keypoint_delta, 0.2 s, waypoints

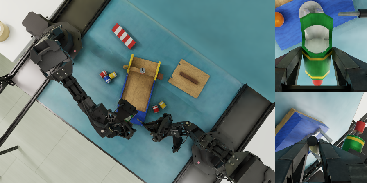R 53 999 -103, -80 60 -1, -49 -67 -56, 11. L -53 965 -79, 29 95 9, 78 -18 -60, 33. Camera 1068, 0 100 6, 100 0 0

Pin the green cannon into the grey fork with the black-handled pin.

R495505508490485484503500495 L500500500474506520526494480
